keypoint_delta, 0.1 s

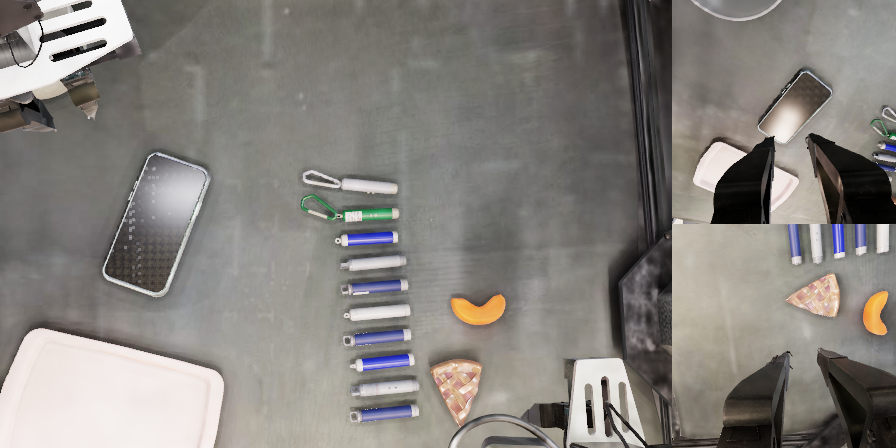R 221 569 -98, -19 98 0, -1 0 100, 19. L -182 498 169, -2 100 0, 93 2 38, 25. Camera 701, 7 98 16, 100 -7 0

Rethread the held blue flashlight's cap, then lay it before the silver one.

R511501501495498506495498497 L500500500504499501496499498
